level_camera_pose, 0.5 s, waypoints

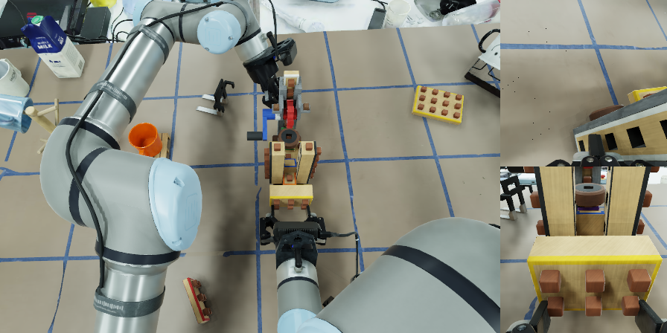R 56 731 225, 1 50 87, 100 0 -1, 77. L 56 720 483, 43 76 -49, -26 -41 -87, 0. Camera 802, -5 91 42, 100 5 0
R514683306501550587600500499077 L514680371543576451474459413000

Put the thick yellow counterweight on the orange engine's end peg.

R514683308502551586600499498037
